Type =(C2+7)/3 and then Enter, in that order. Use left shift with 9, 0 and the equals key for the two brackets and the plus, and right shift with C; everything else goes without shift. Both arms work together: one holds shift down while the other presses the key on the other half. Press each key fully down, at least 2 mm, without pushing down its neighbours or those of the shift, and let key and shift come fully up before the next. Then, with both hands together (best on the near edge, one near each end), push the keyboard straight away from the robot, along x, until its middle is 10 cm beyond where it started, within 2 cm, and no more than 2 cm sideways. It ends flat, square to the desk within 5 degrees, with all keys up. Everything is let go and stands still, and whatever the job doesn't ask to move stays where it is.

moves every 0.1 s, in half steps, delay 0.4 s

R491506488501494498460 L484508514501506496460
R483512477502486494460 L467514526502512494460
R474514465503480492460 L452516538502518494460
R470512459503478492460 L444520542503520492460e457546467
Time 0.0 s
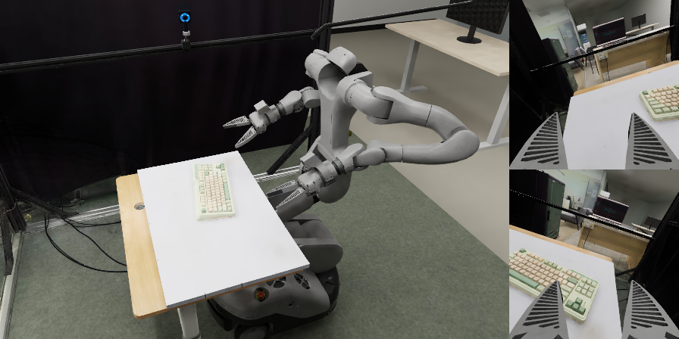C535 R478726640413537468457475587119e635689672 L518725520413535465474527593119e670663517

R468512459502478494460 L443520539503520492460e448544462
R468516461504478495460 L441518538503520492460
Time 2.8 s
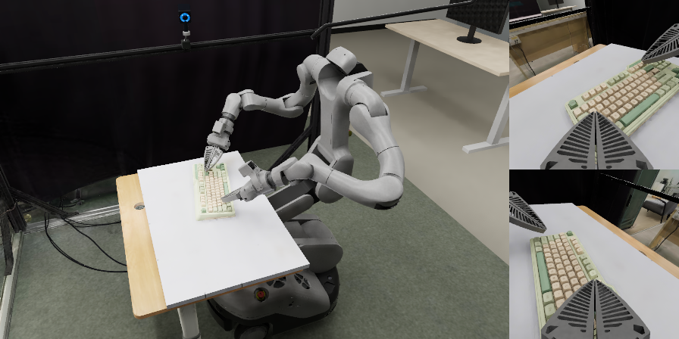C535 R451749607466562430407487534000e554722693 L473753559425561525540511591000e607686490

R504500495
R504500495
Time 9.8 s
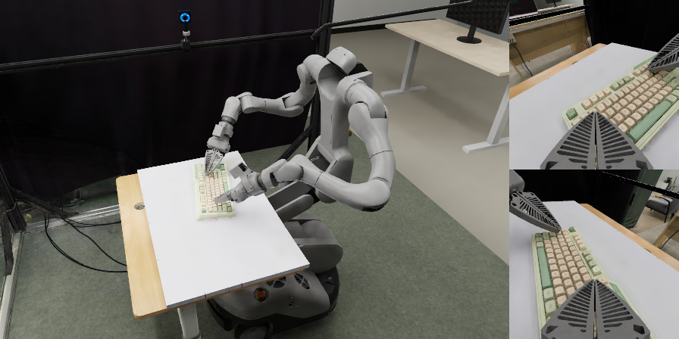C535 R452753607467562429406488533000e555722694 L467755560424561525540512591000e603691492

L504512501
L506512500e511508506
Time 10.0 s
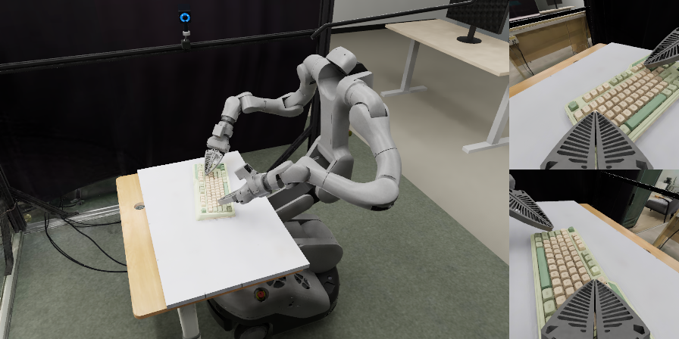C535 R452753607467562429406487533000e555722694 L473757558425561525540512591000e607689491

R500508500 L507512498
R500516500 L506510500
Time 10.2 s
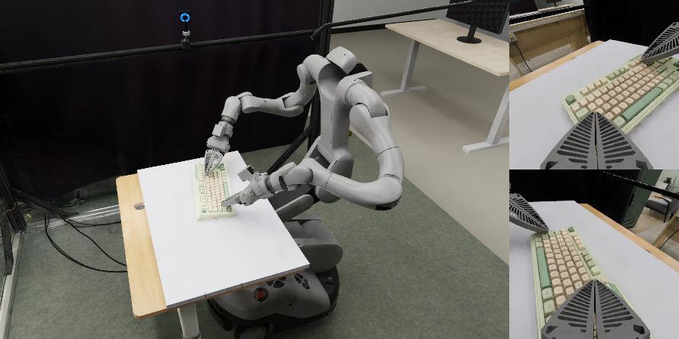C535 R452753607467562429406487533000e555722694 L474759559425561525540511591000e608688491

R504518499 L506510500
R510518502 L506510500
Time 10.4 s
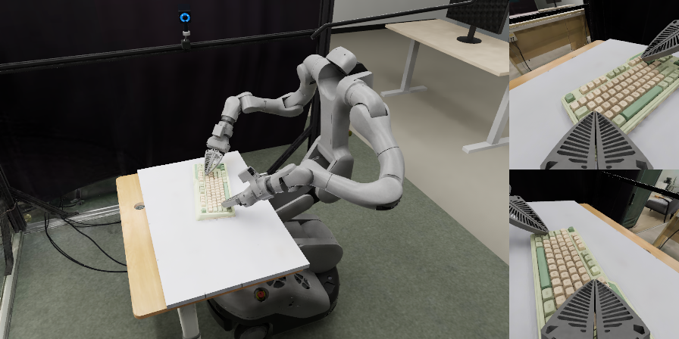C535 R452753607467562429406487533000e555722694 L474760558425561525540512591000e609689492

R511518504 L507508498
R509518505 L507508498
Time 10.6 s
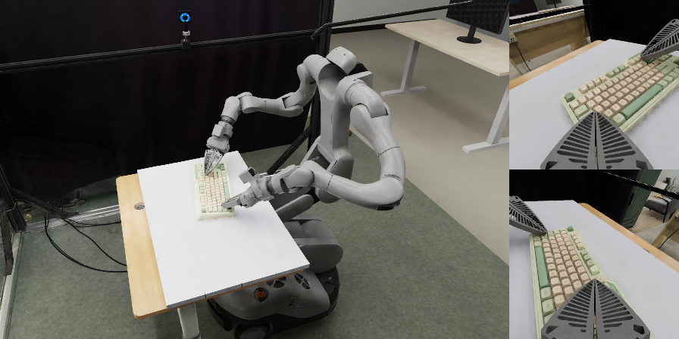C535 R451754607466562429407487533000e555722694 L474760559424560525540512591000e609689492

R502498501 L506508500
R501488498 L506508500
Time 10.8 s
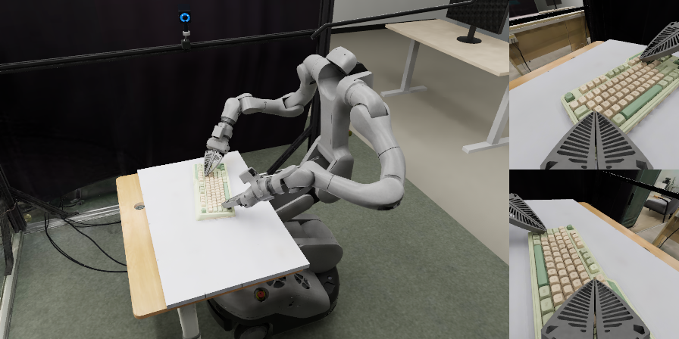C535 R452755607466562429407487533000e556722694 L474760559424560525540512591000e610689492

R499480496 L507510498
R500482494 L506508500
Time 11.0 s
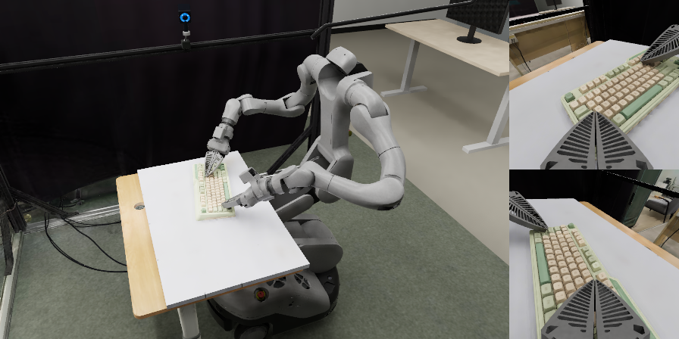C535 R452756607466562429406486532000e557722694 L474760559424560525540512591000e610689492

R502492494 L504502499
R504498495 L502498501
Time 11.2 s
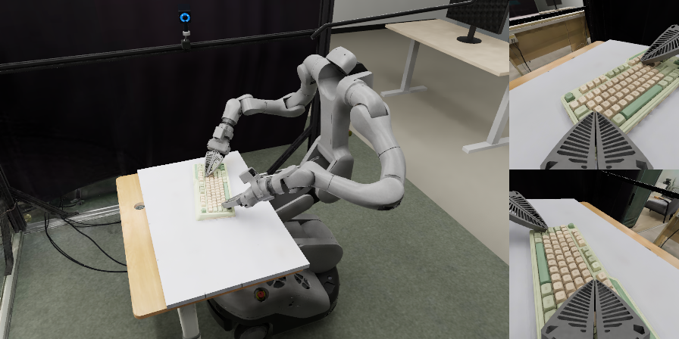C535 R452756608466562429407487533000e557722694 L474760559424560525540512591000e610689492

R504498495 L500494500
R506498496 L497490501
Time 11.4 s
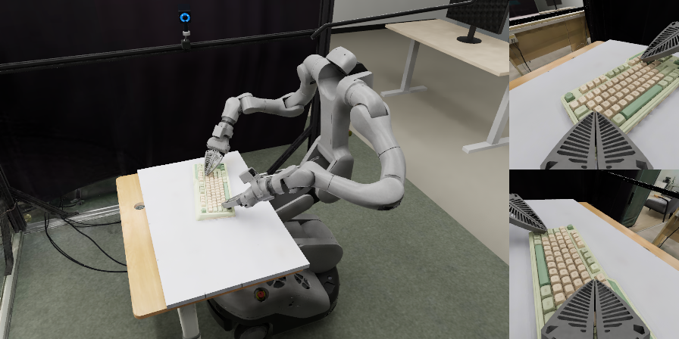C535 R451754607466562430407487533000e556722694 L474760559424560526540512591000e610689492

R506500496 L496488501
R505500498 L493484502
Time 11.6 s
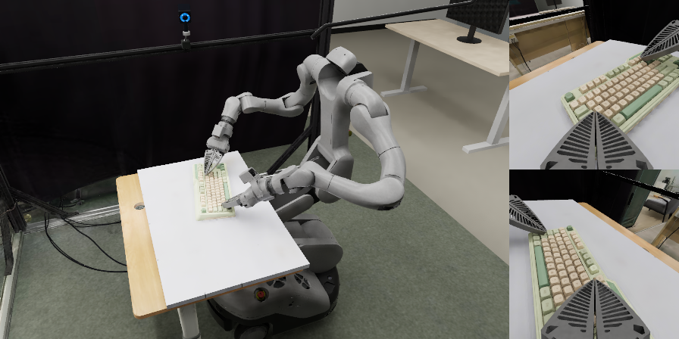C535 R451754607466562430407487533000e555722694 L474760558424560526540511591000e609689492

R505500498 L491482501
L493482502
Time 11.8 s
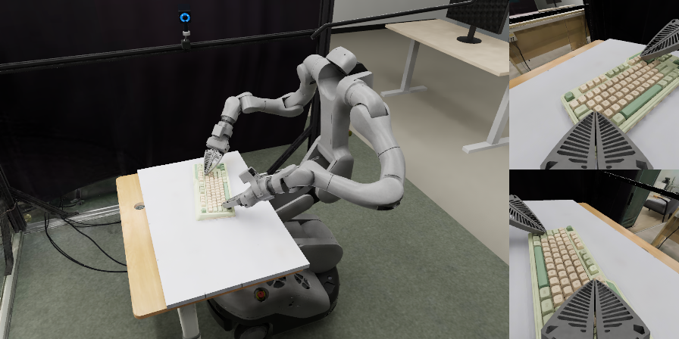C535 R451753607466562429407487533000e555722694 L475760558425561525540511591000e609689492

L494486500
L496490501
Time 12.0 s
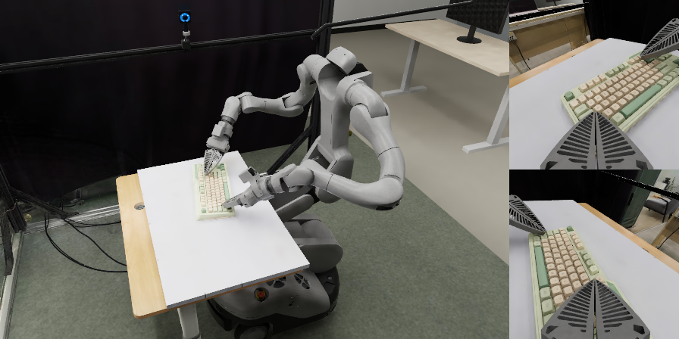C535 R451753607466562429407487533000e555722694 L475759558425562525540511591000e609689492

L496490501
L496490501
